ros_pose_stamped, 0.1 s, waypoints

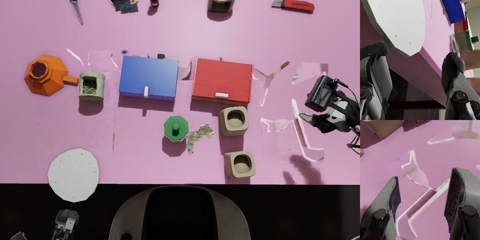R 397 -301 186, 30 55 -78, 88 -48 0, 45. L 115 301 35, 96 -19 -19, 9 -43 90, 46. Camera 229 3 925, 17 0 -98, 2 -100 0
right_pose: {position: {x: 0.3966, y: -0.3012, z: 0.1863}, orientation: {x: -0.811, y: -0.482, z: -0.286, w: 0.170}}
right_gripper: {position: 0.0450}
left_pose: {position: {x: 0.1153, y: 0.3014, z: 0.0352}, orientation: {x: 0.685, y: 0.356, z: 0.495, w: 0.399}}
left_gripper: {position: 0.0458}

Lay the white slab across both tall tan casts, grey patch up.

right_pose: {position: {x: 0.3950, y: -0.3039, z: 0.1841}, orientation: {x: -0.813, y: -0.484, z: -0.278, w: 0.168}}
right_gripper: {position: 0.0446}
left_pose: {position: {x: 0.1173, y: 0.3015, z: 0.0252}, orientation: {x: 0.621, y: 0.455, z: 0.492, w: 0.407}}
left_gripper: {position: 0.0451}
